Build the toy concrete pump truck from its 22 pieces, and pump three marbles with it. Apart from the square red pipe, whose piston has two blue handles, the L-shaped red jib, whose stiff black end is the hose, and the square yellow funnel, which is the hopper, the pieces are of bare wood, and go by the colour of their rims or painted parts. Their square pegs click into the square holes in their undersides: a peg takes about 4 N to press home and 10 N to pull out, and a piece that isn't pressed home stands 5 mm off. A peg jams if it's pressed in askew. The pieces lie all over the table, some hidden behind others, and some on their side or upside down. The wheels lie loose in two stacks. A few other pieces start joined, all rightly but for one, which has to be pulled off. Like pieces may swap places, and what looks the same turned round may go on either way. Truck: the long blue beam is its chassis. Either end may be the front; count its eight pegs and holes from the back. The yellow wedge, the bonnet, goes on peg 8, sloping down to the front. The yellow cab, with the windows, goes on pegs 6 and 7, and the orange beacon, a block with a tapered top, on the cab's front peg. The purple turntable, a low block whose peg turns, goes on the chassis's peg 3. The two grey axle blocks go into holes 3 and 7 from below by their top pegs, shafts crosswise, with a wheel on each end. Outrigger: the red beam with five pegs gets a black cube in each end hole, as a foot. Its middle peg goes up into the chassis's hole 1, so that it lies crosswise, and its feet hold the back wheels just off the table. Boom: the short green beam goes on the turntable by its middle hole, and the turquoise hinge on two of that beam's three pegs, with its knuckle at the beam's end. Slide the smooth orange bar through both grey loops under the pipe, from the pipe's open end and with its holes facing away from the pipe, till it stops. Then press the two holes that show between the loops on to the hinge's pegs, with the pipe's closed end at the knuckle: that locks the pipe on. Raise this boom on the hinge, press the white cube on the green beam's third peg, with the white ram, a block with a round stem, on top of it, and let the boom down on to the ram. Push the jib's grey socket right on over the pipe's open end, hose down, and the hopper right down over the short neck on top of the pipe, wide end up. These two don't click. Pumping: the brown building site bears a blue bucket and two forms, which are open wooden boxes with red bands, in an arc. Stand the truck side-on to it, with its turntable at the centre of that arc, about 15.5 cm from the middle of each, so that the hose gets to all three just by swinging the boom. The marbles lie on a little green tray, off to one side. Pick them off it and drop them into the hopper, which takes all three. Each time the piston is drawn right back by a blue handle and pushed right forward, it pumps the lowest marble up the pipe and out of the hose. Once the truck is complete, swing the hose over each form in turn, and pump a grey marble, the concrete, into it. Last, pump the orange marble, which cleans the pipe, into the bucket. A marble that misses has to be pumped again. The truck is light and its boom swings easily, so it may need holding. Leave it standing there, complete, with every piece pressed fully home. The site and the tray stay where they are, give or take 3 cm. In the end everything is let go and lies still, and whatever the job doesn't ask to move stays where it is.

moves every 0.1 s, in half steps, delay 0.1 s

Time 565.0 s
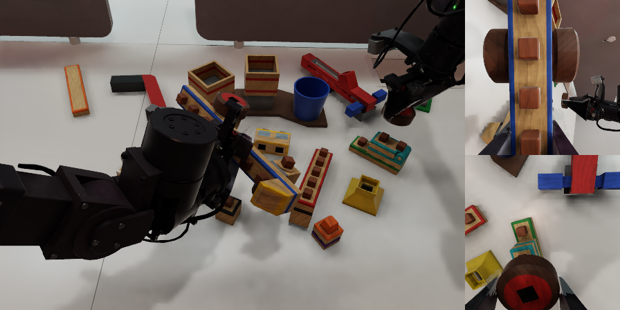C547 R569606373479598505580514558052 L506596344546540579535410526031

R453456456502470512490
R458458461502474512490
R458458459502472512490
R452456454502470512490
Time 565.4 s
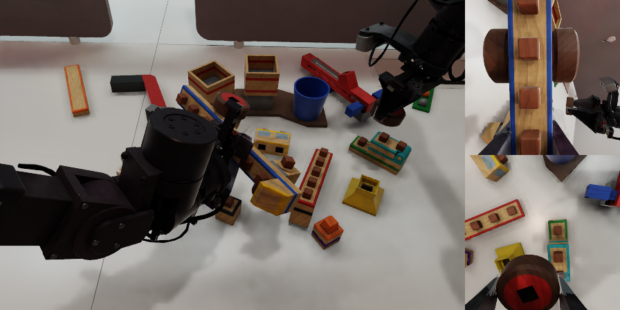C547 R561600366472596501568519571052 L506596344546540579535410526031

R456458460502474512490
R455458458500472513490
R454458454500470515490
R458458459502472512490
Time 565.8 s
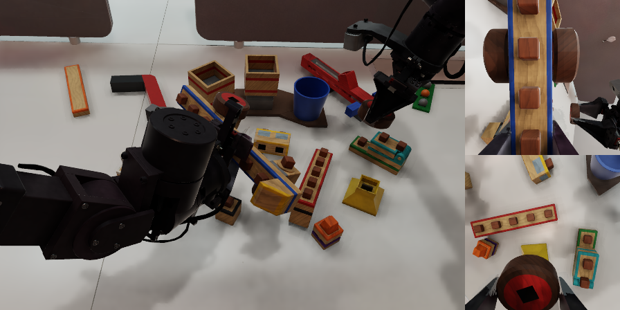C547 R553595358465594494553525581052 L506596344546540579535410526031

R456456460502472514490
R454454454502470514490
R457458457502474514490
R455458458502474514490
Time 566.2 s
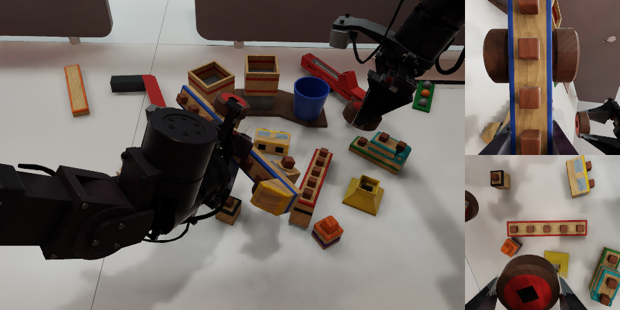C547 R544588351460591487536529589052 L506596344546540579535410526031

R452458454500472515490
R452458454500472513490
R448470454501478510490
R444482455501484510490
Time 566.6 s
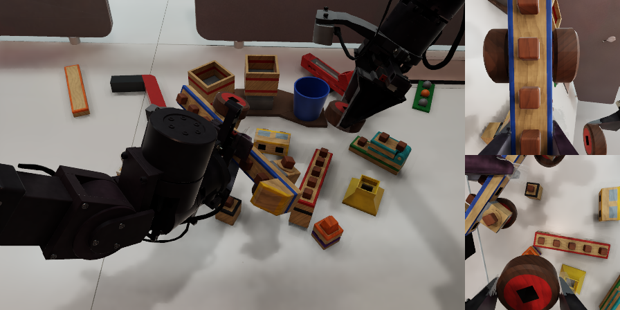C547 R535584344457588480520531593052 L506596344546540579535410526031

R445488459501486510490
R459486471502492508490
R468494479
R472498484
